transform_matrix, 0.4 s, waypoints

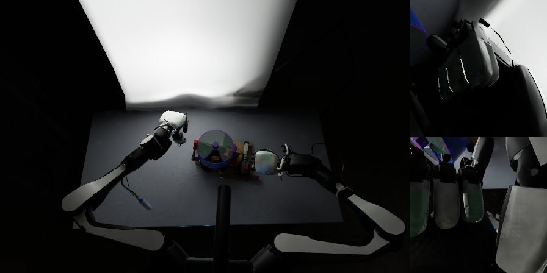R 349 -190 149, -11 1 -99, -10 -99 0, 22, tips 44 94 64, 48 50 72, 19 76 -1, 32 72 -13, 47 73 -29. L 438 155 205, -4 -54 -84, 100 -8 0, 24, tips 14 -96 66, 20 -48 72, 9 -76 -4, 27 -74 -14, 44 -77 -30. Camera -31 42 1209, 42 2 -91, 5 -100 0
right matrix: 0.989 -0.105 -0.107 0.349 -0.104 -0.994 0.011 -0.190 -0.108 0.001 -0.994 0.149; gripper: 0.022; thumb: 0.044 0.094 0.064; index: 0.048 0.050 0.072; middle: 0.019 0.076 -0.001; ring: 0.032 0.072 -0.013; little: 0.047 0.073 -0.029
left matrix: 0.068 0.997 -0.043 0.438 0.837 -0.081 -0.542 0.155 -0.544 0.001 -0.839 0.205; gripper: 0.024; thumb: 0.014 -0.096 0.066; index: 0.020 -0.048 0.072; middle: 0.009 -0.076 -0.004; ring: 0.027 -0.074 -0.014; little: 0.044 -0.077 -0.030

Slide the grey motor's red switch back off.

done
